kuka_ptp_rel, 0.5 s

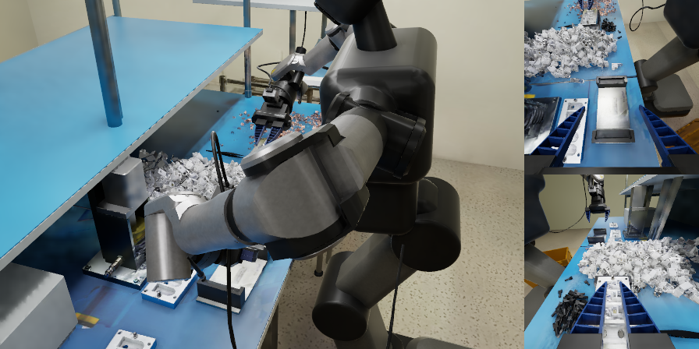R joints -46 -77 78 -65 4 -79 -42, 318 -244 92, 3 95 -32, 100 -3 -2, 22. L joints -21 104 -47 -111 -29 -54 23, 238 240 111, -5 -74 -67, -100 7 0, 102. Camera -49 917 755, 26 -81 -54, -95 -30 0

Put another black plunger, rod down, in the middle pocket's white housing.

R: PTP_REL {A1 -10.83, A2 -11.24, A3 5.60, A4 -32.22, A5 22.23, A6 19.16, A7 16.94}
R: GRIP(24.0)
L: GRIP(102.1)
